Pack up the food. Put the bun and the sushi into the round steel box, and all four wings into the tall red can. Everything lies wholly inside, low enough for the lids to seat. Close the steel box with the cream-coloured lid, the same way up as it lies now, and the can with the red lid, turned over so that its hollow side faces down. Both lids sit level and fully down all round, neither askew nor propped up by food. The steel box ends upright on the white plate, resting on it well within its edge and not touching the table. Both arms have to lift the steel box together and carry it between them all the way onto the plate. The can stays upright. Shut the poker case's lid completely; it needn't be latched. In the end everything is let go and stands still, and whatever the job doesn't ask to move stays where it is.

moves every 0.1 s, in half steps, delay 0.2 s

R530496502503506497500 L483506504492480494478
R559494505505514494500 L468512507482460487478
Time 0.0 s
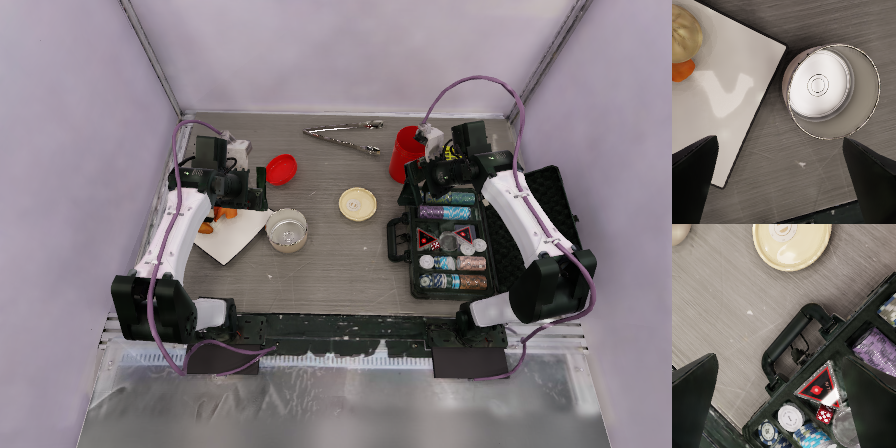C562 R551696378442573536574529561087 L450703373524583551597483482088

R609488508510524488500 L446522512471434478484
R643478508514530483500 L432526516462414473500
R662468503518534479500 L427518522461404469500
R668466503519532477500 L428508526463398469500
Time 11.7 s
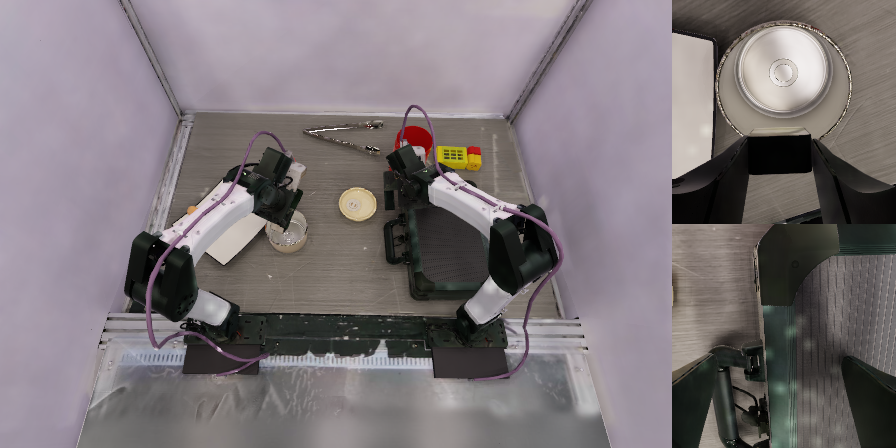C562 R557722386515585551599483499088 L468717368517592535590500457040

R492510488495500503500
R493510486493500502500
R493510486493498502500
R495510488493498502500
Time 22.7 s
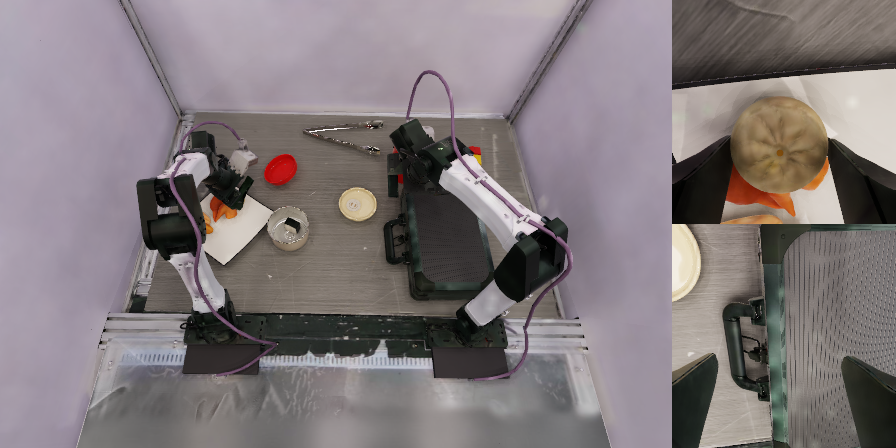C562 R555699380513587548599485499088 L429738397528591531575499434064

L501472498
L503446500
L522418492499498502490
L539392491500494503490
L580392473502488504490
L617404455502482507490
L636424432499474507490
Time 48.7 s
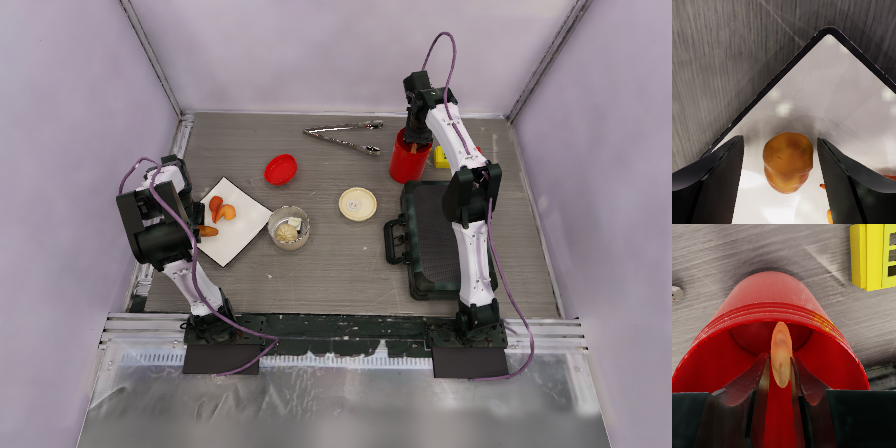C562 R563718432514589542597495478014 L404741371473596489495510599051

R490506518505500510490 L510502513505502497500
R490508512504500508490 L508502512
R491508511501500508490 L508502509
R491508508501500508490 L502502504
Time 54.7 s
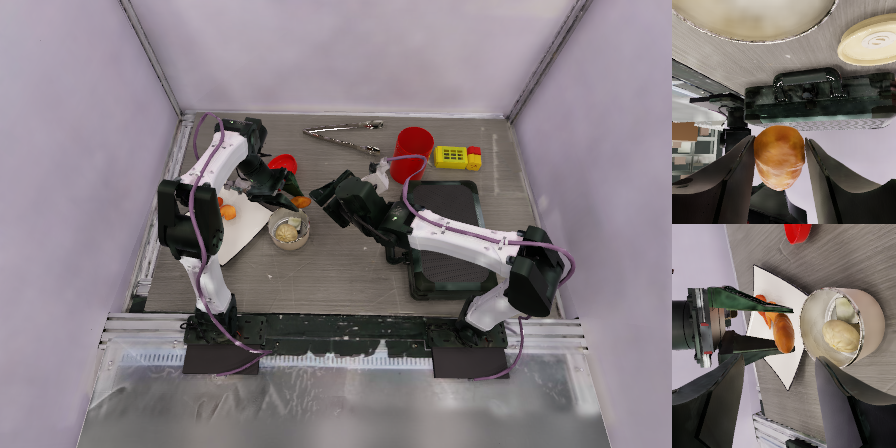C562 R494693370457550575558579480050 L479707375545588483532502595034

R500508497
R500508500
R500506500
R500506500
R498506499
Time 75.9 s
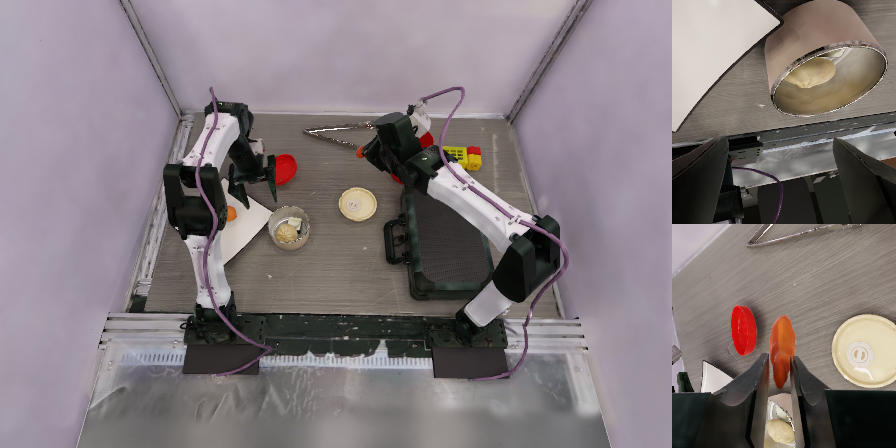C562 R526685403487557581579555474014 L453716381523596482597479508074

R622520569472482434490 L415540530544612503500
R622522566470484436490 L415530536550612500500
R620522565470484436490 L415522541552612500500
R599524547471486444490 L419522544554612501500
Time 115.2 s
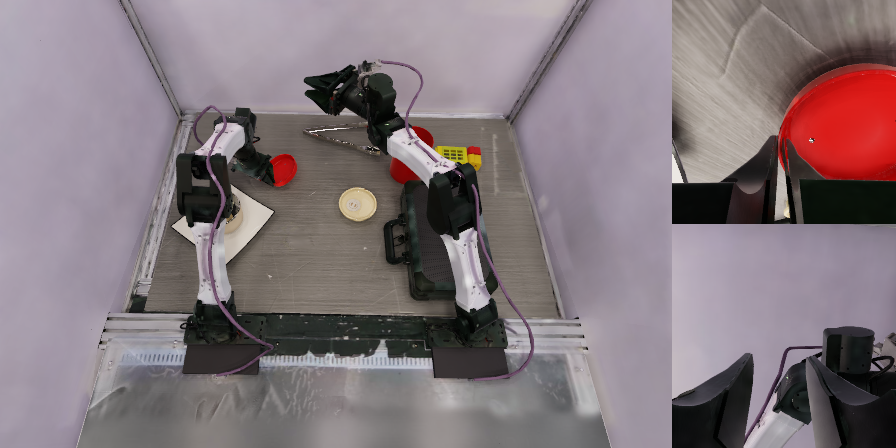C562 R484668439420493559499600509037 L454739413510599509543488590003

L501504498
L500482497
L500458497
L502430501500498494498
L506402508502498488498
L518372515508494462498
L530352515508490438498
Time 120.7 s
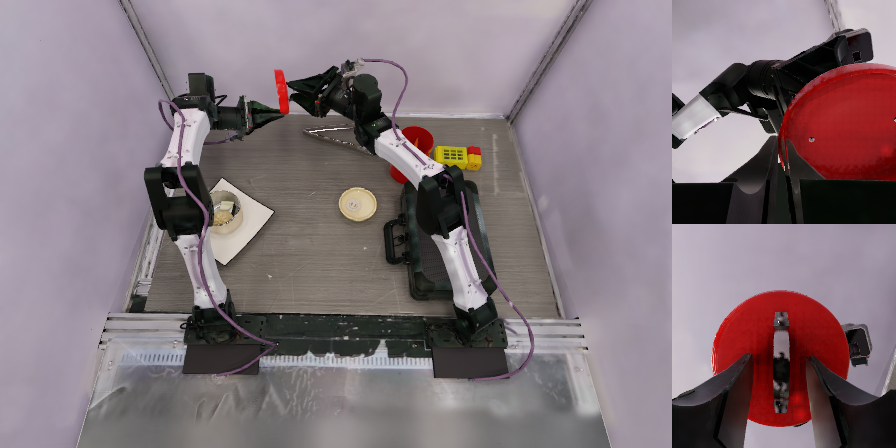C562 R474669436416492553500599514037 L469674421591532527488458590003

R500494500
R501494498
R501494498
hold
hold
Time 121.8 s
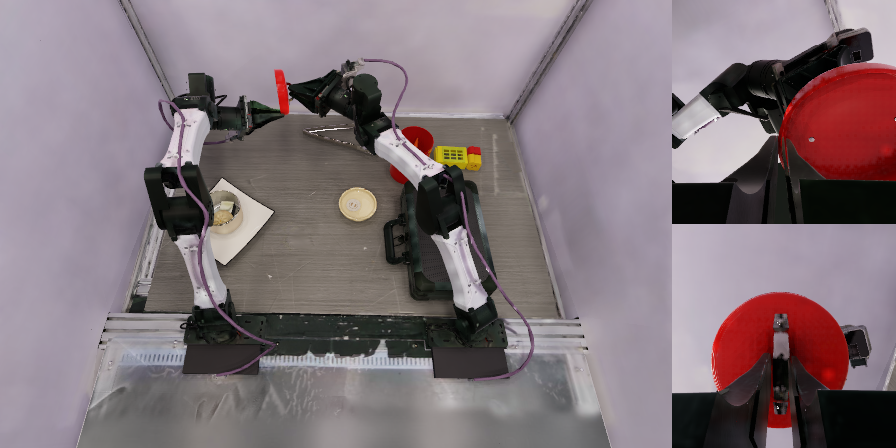C562 R474669436416492553500599514011 L469674421591532527488458590003

R500498500500500500490
L500498500500502500524
L500500500500502500524
L500498500502500501521
R501496498 L500494503
R501496498 L500488500507500501500
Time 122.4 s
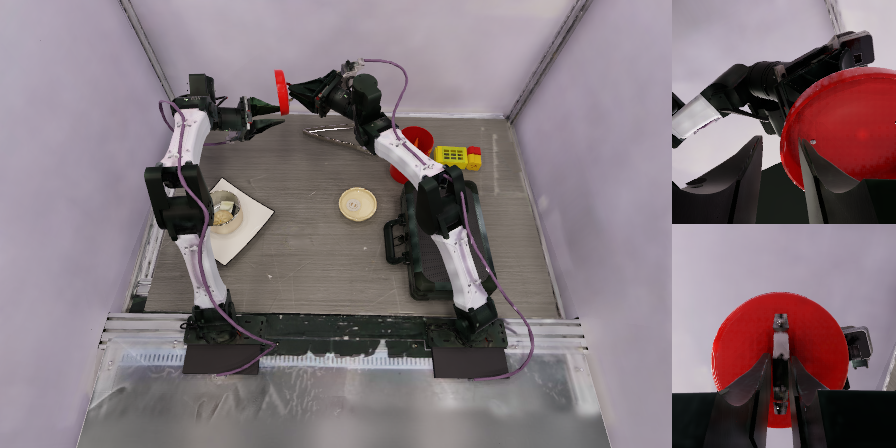C562 R474669436416493553500599513011 L469675421591532526488460591025

R501496498 L500488500
R500496500 L500488500
R521496502 L477490496
R545496506501500498490 L455492491504500501500
R572508495507498477490 L475522474499502523500
R596514482513496453490 L506560458491502542500
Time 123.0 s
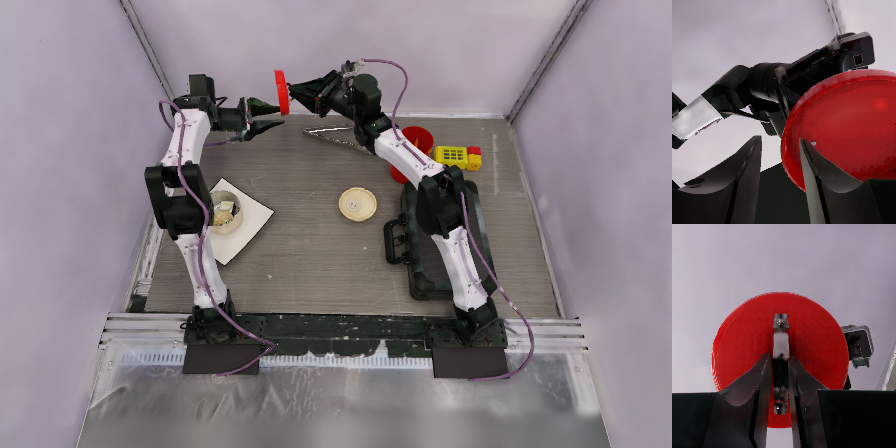C562 R475670437416493554500599513011 L469675421591533526489458590026

R614502458522492427490 L556604440481504565500
R618492438528488411490 L586626426477504580500
R619506425530484400490 L601626415479504590500
R618534422525484390490 L594618417485502595500
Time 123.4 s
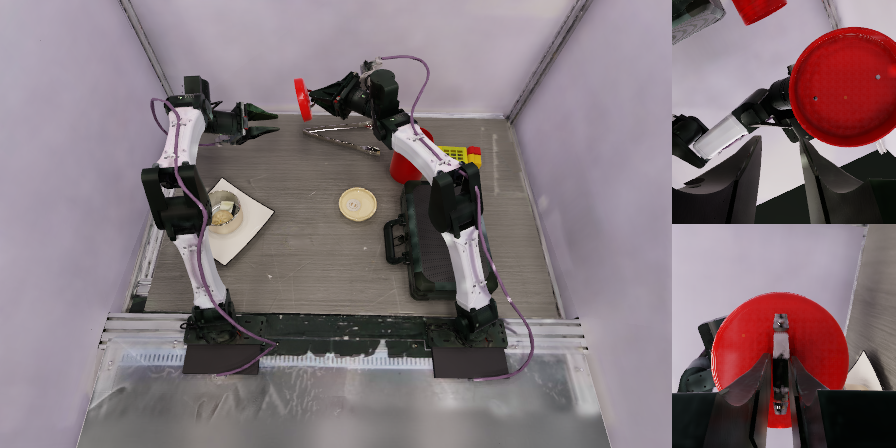C562 R490676439418511556523596515011 L468683418583549526496459591026

R619558425520484386490 L578618427487496599500
R626572428518488382490 L567626436486492601500
R637572430517490381490 L560632438484488602500
R643560430520492381490 L554636436483486604500
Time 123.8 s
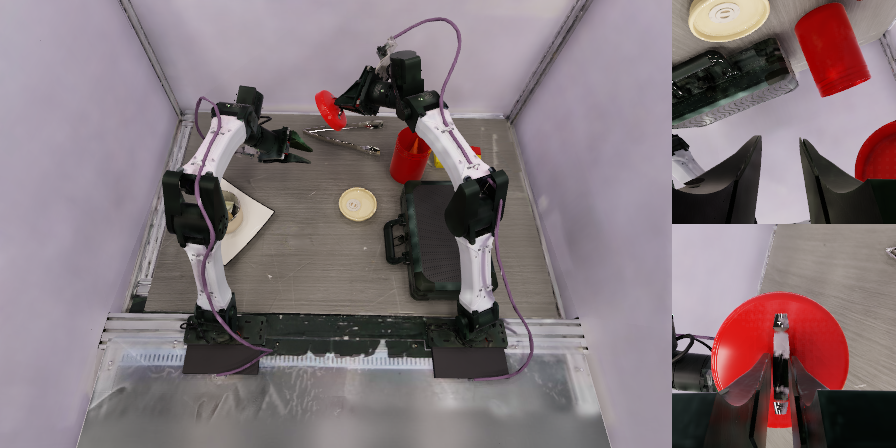C562 R507677432428541556563572529011 L487699405558580516519468593026

R648544434521492382490 L550642440483484604500
R649534435526492383490 L546640445485484605500
R628532438520492396490 L526616454489484590500
R609534448515492408490 L507588461492484577500
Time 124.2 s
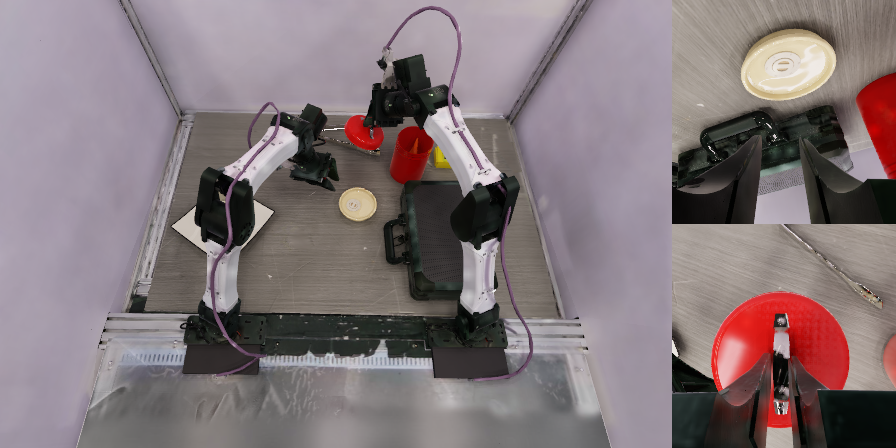C562 R527686425457568559590525536011 L504717395519598509532485593026

R573520470510496438490 L476548472496484557500
R547512482505498463490 L461520488500486540500
R524500487503498481490 L457506492501490527500
R512494486502498491490 L465502492500494521500
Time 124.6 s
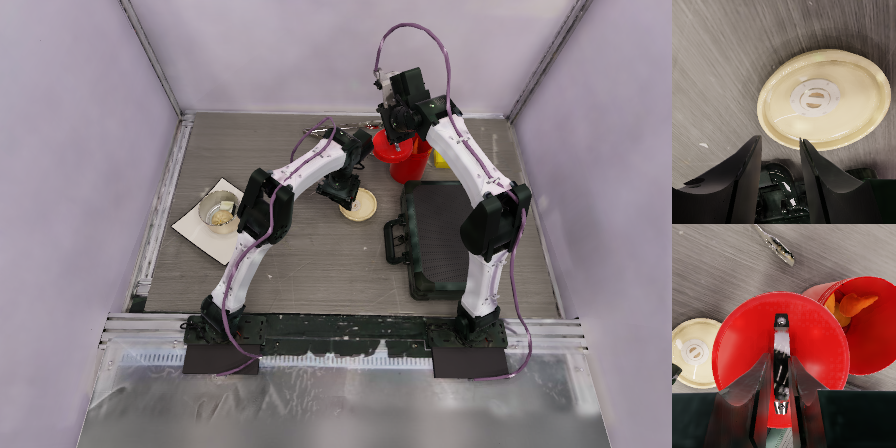C562 R541690419483576563590486541011 L512731390491599505533498594026

R506496484 L472502492500494518500
R503496484 L474502494500496516500
R502494486 L478502495500496513500
R498492490 L485504496499498510500
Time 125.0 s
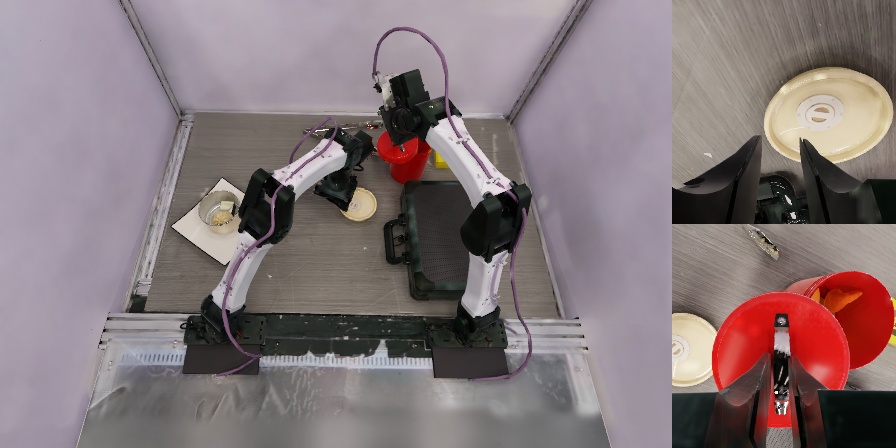C562 R543690418487576563589481541011 L510731389485599505531500595026

R497498495 L493504496
R498504499 L497504497
R498508499 L500504500
R500508500 L503504500
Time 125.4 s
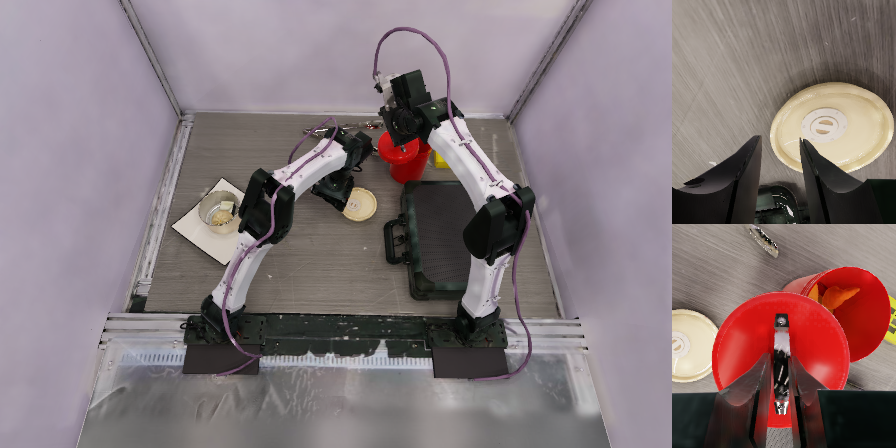C562 R543688417487576564589480542011 L507730389480598505529501596026

R500506500 L503504500
hold
hold
hold
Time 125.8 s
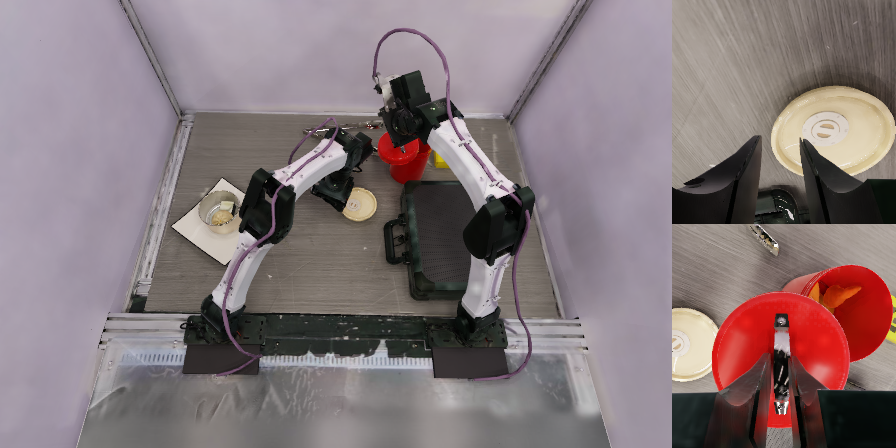C562 R543689417487576564589480542011 L507731389479598505529502596026

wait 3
R511504517500500497490 L519508493498500490500
R524508533500496494490 L535516483496500483500
R538510551499494492490 L549528473494500476500
R547514566501492490490 L555536463491500474500
R548520570499490489490 L548534468494500476500
R544524566498486487490 L541526480498500480500
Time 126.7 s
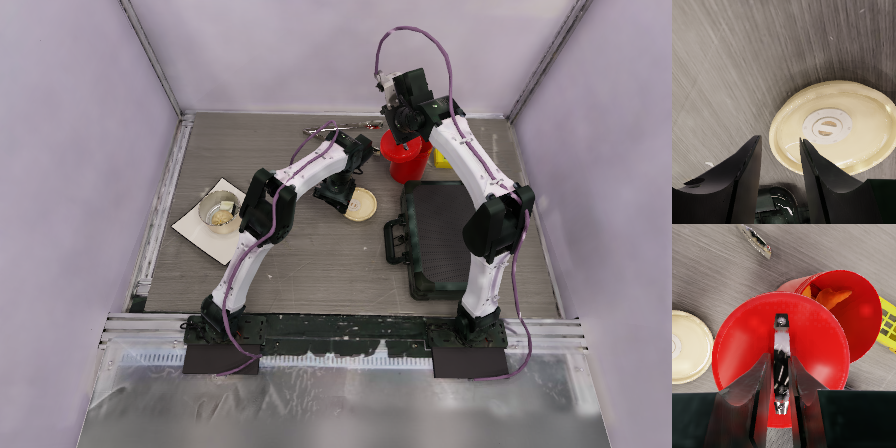C562 R546689420488575565588478542011 L509735388483599503529502596026

R531526553498486490490 L529522490500500484500
R522530539498488493490 L519522496502500488500
R513534522497490495490 L515514494502500491500
R506538518500492497490 L511508493501500493500
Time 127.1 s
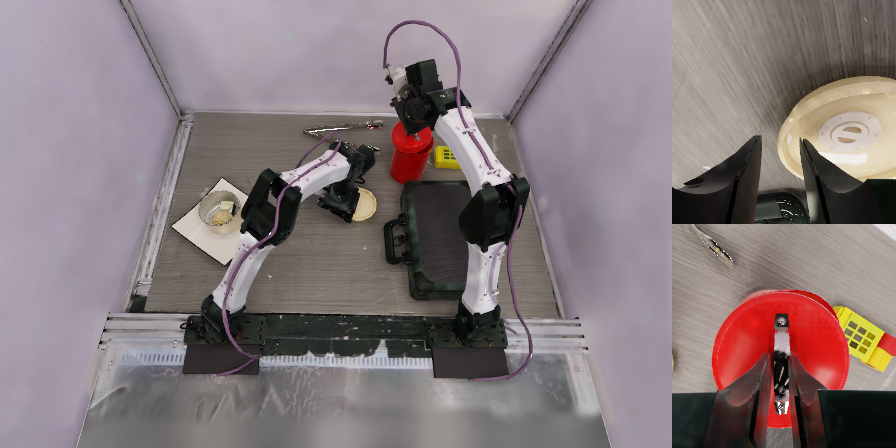C562 R554691429491576564586473544011 L513741385490599500529503596026

R501536517498494499490 L509500492
R500530516 L509500492
R499508517 L506500490
R499506517 L506500490
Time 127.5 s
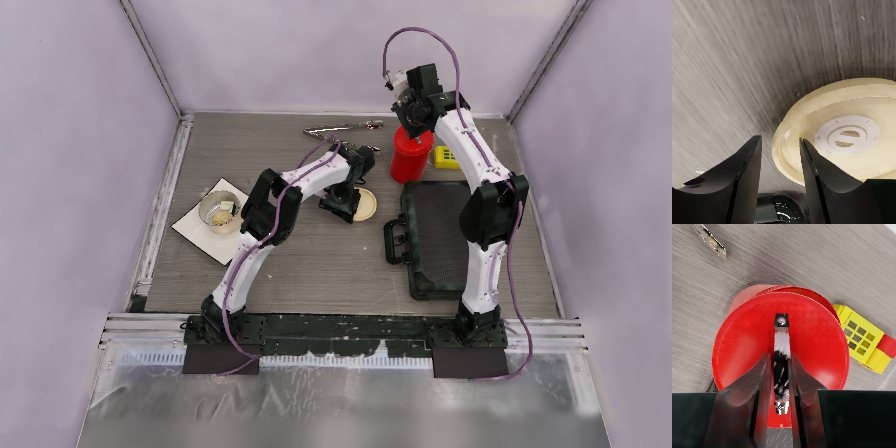C562 R555695429491578562584472547011 L514742385491600501529501596026

R499506517 L505498488
R500508516 L503498490
R501508511 L503498490
R499508507 L502498491
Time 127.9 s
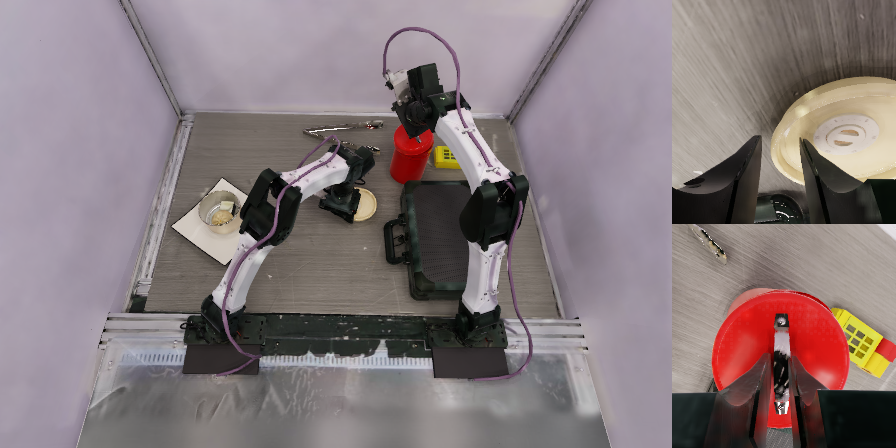C562 R555695430490577563584472547011 L515742385493600502529500596026

R497504503 L501498493
R497496500 L500498494
R497494500 L498498496
R500494500 L496498499
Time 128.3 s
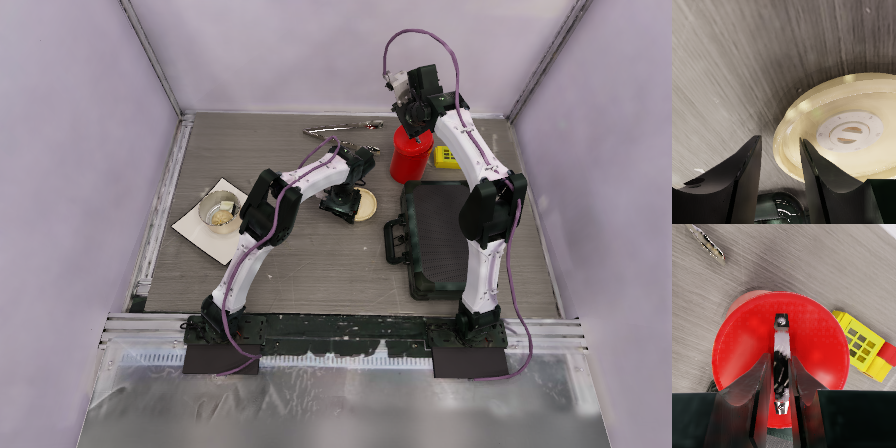C562 R555697431490577563583472548011 L515742385493600501529500596026

R500494500 L494498500
R500494500 L494498500
R500494500 L494498500
R500494500 L494498500
R500494500 L494498500
R500496500 L494498500
L494498500
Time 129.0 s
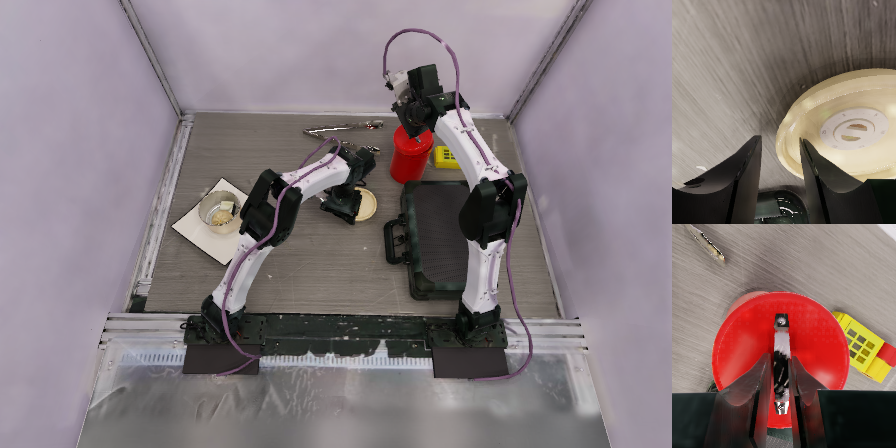C562 R555697431490577563584472548011 L516742384494600501529501596026

L496498502
L497498500
hold
hold
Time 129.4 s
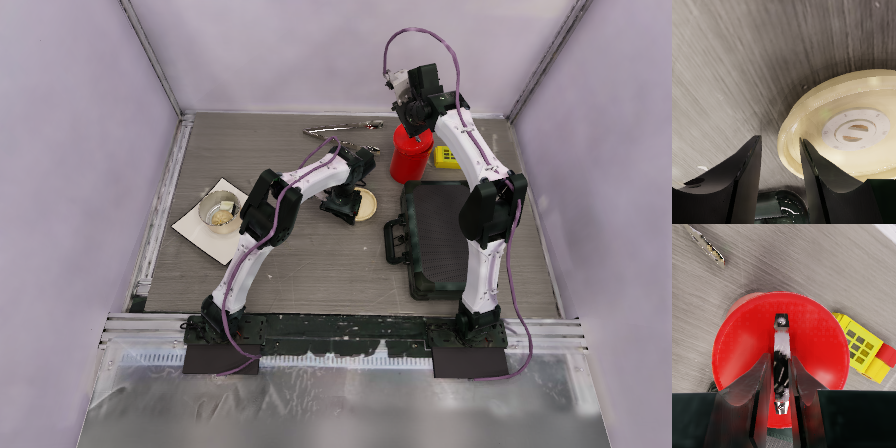C562 R555696432490577563584472547011 L515742384494600501529501596026

R510500501499504504490 L497498503502500501474
R519500503501508508490 L497498503502500501474
R523502504500516516490 L499500504502500501484
R526504504501522524490 L500500506503500500494
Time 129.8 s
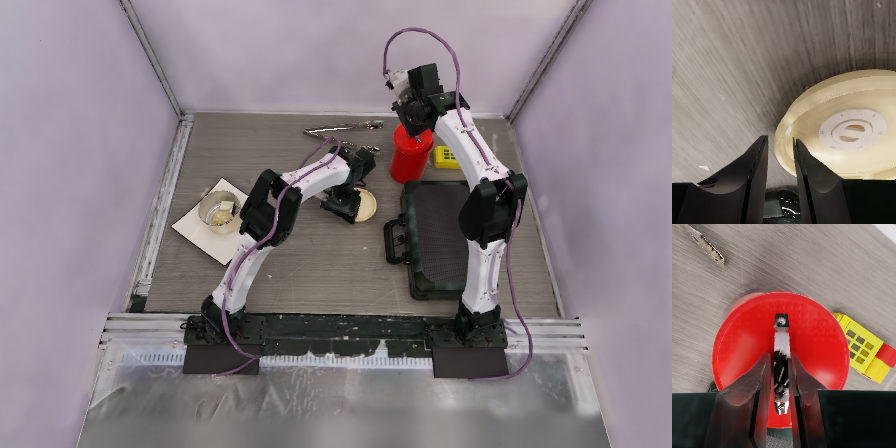C562 R555696432489577563584472547011 L515742384493600500529502596011

R523506501500528528490 L504478508503500500494
R520508498500530531490 L504456508503500500494
R518498497500532531490 L493434505
R518492497501532533490 L486418507
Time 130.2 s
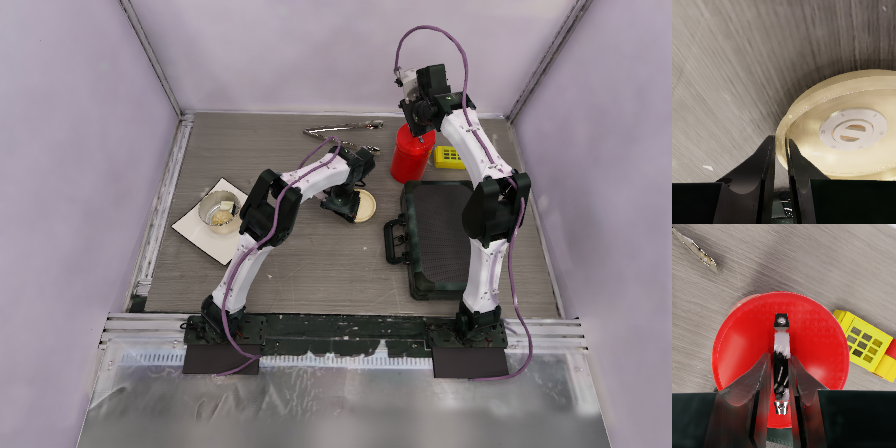C562 R559698433488576563589480540011 L515742383492600499529503596006

R518494494498530530490 L445420500503504497494
R516496493499526526490 L410422498504508495494
R511500491500518518490 L372432497503508497494
R508506488500512513490 L351446497501510498494
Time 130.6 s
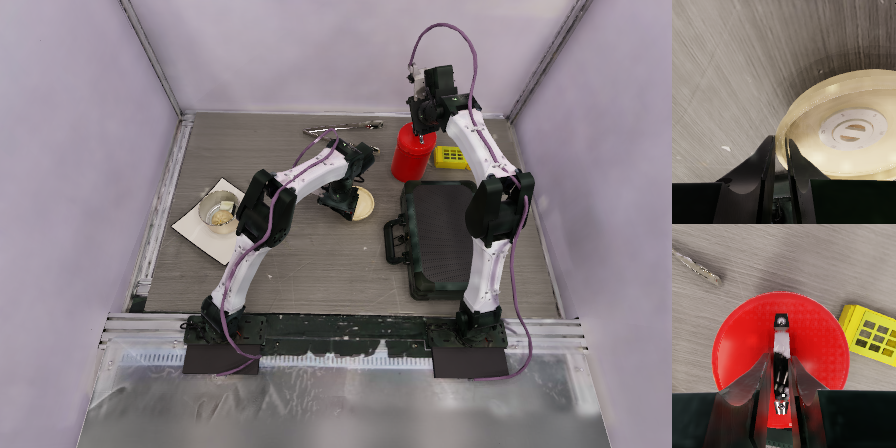C562 R562700434488575565596491528011 L511734381491600498530504595006

R503508487501508508490 L354460497501512498494
R500512487500506506490 L358468495501516498494
R500512487499506504540 L360470495503518497494
R500510487499504504540 L361466498504520495494
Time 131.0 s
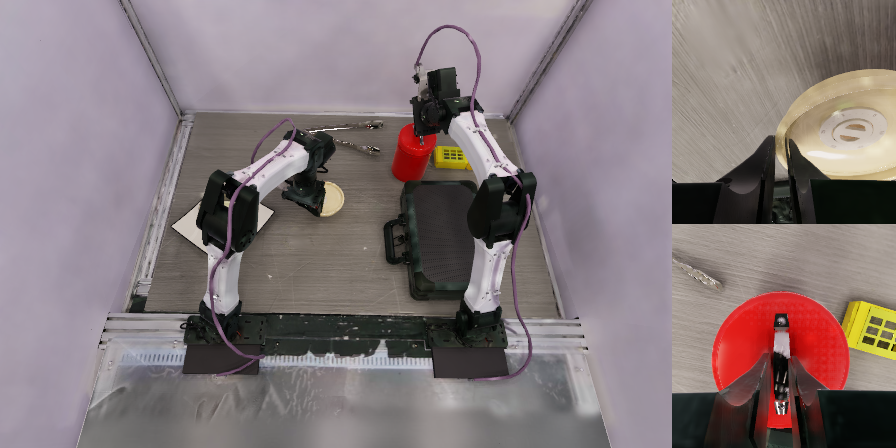C562 R562701434488574566597496523011 L487725379490599496531507595006

R503510487497504503540 L356466496503520497494
R502506488497504503523 L356466496504522498494
R501508490496504505519 L354470490500522500494
R501514490493504505511 L352472483499522502494
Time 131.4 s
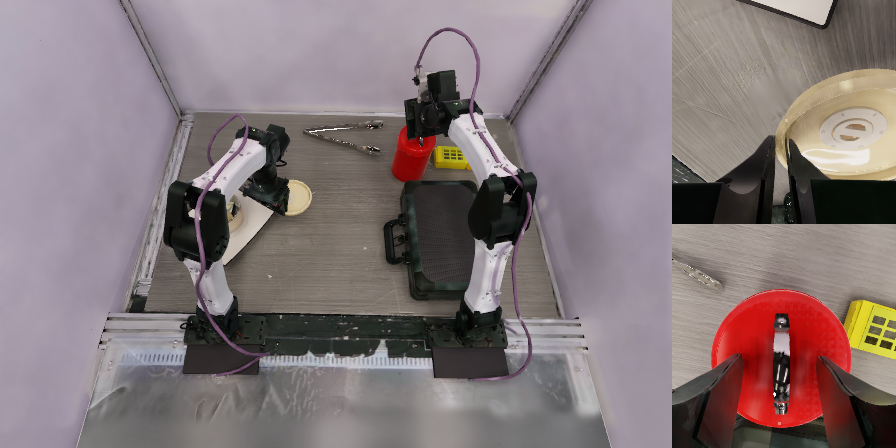C562 R562702434488574566597496523055 L464719377492600497534506594006

R499520492490504505500 L351470481496524502494
R499526492488502505500 L349470480496524502494
R499526492486502504500 L354470481496524502494
R499524492487502502500 L357466486499524502494
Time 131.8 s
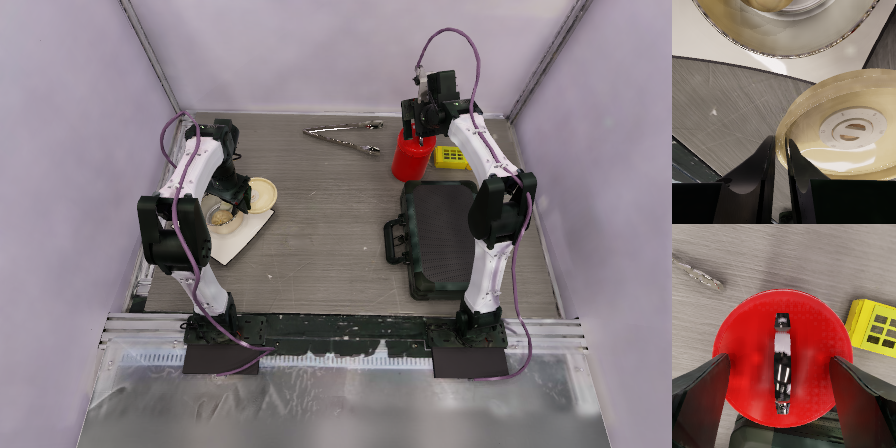C562 R562702434488574566598497522070 L440714375491600496537507592006

R501524493490502502500 L380464496504524501494
R499526492490502502500 L404468502504522501494
R500506494493502502500 L442482506503520503494
R498486496495502503500 L471492512503516500494
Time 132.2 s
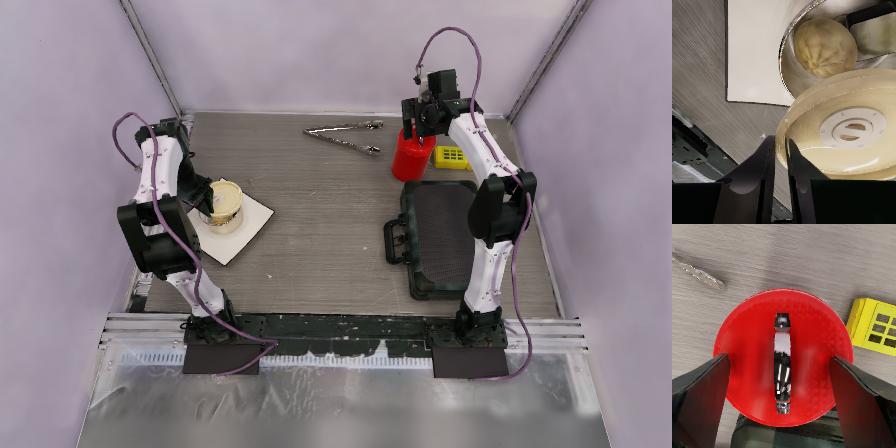C562 R562702434487575565598498521070 L419710370491599494542509590006

R501464493497500503500 L487500515503510500494
R501446490500500503500 L490502518503506500494
R505434475 L490502521
R508420460 L490502521
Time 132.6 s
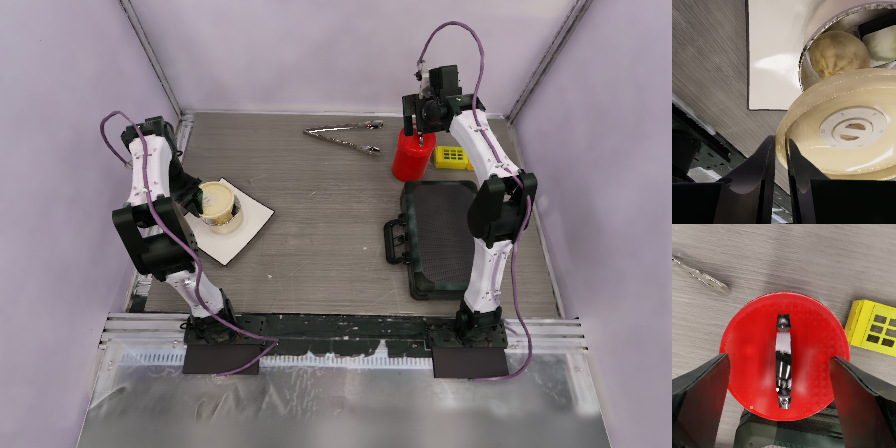C562 R562698434487574566598499521070 L415708369490599494548510587006

R509418452 L492502519
R510426448 L493504515
R509458455493500499500 L495502512
R507478464493500499500 L498500509
